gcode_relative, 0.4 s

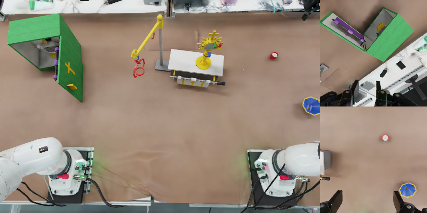R 537 -582 416, -10 5 -99, -6 -100 -4, 85. L 481 622 600, 46 -19 -87, 64 75 17, 31. Camera -38 26 1051, 32 2 -95, 0 -100 -2

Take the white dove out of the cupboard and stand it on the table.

T2 G91 G1 X-0.1 Y0.3 Z-0.5 A-0.2 B0.0 C0.1 S30.5
